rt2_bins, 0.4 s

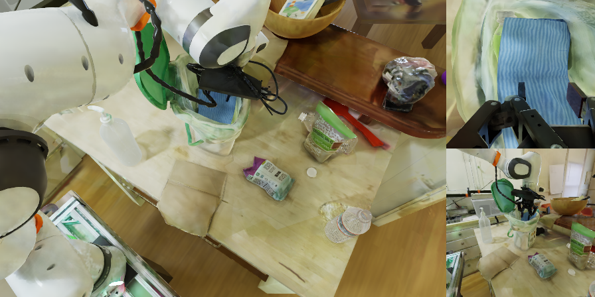R 548 15 200, -7 17 -98, -54 82 18, 47. Camera 176 -306 840, 35 28 -89, 64 -77 1

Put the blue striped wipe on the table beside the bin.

0 126 130 108 128 128 128 112
